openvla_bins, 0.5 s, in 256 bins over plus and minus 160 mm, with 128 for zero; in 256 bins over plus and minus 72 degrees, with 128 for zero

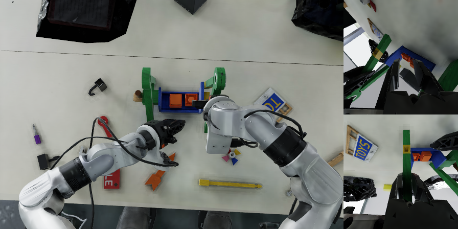R 94 -24 735, -4 -20 98, -100 0 -4, 16. L 13 23 803, 64 -34 69, -74 -4 67, 26. Camera 834, 0 -24 -97

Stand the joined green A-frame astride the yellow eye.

130 134 137 128 128 129 0 128 128 128 128 128 128 86
